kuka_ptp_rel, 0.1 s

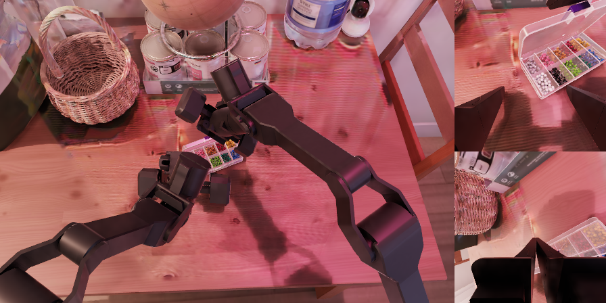R joints 31 137 114 -29 -15 57, 495 48 77, 37 53 -76, -23 -75 -63, 0. L joints -35 115 56 12 -19 -20, 413 81 14, 71 -10 -70, -14 -99 0, 86. Camera 53 17 788, 47 -2 -88, -5 -100 0

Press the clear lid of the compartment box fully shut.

R: PTP_REL {A1 0.07, A2 -1.11, A3 -2.35, A4 0.90, A5 0.09, A6 0.03}
R: GRIP(0.0)
